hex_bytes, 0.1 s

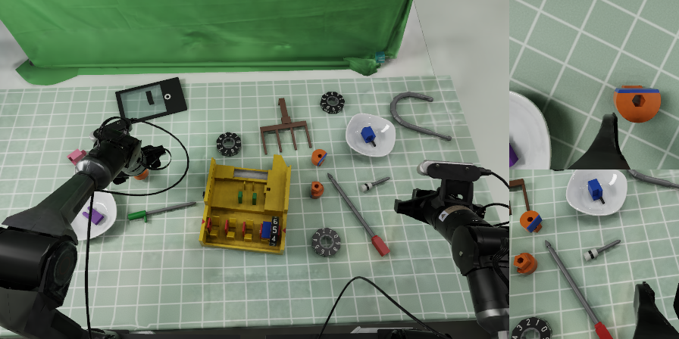R 323 656 264, 8 77 63, 100 -3 -8, 24. L -274 788 389, -16 94 29, 89 1 46, 58. Camera 860, 0 90 44, 100 0 0

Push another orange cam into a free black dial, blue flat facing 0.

800800800800800800C4F7F98058398008008006AF
